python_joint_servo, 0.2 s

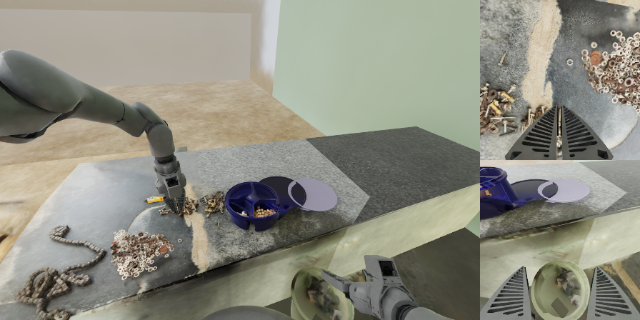R joints -99 -2 15 -151 6 -58 10, 352 -297 11, 71 1 -71, 1 -100 0, 119. L joints -57 25 153 -59 -14 -41 -43, 568 270 57, 0 0 -100, -47 88 0, 5. Base. Camera 39 24 638, 84 0 -55, 0 -100 0
right.servo_j([-1.731, -0.043, 0.256, -2.637, 0.108, -1.004, 0.167])
right.gripper.move(0.119)
left.servo_j([-0.994, 0.433, 2.674, -1.030, -0.238, -0.724, -0.744])
left.gripper.move(0.005)
base.move(0.000, 0.000, 0.000)

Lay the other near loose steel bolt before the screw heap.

left.servo_j([-0.995, 0.433, 2.676, -1.033, -0.242, -0.726, -0.742])
left.gripper.move(0.002)
base.move(0.000, 0.000, 0.001)
